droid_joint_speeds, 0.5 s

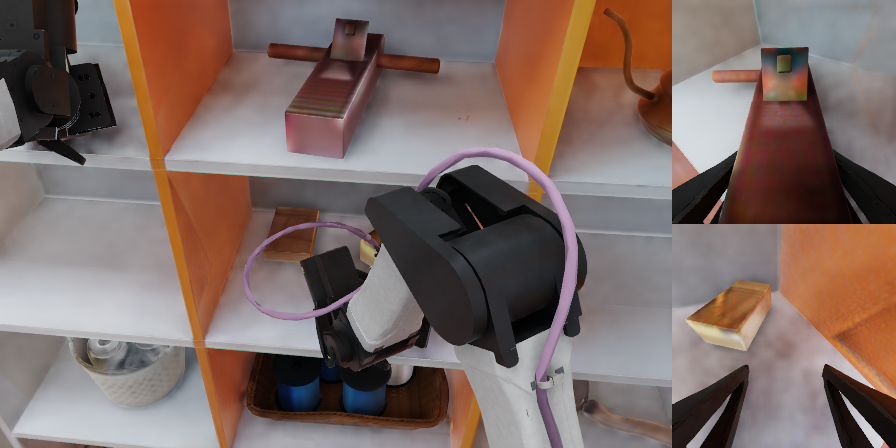R joints 32 124 54 25 54 34, 437 -104 35, 79 -46 -41, -48 -88 7, 73. L joints 5 82 75 -24 -24 -13, 422 322 319, 75 47 -46, 53 -85 0, 62. Camera -132 -48 617, 78 7 -62, 8 -100 0

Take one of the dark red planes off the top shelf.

[-0.27, 0.20, 0.00, 0.32, -0.36, -0.29, 0.20, -0.01, -0.01, 0.13, -0.08, -0.02, 0.01, 0.76]
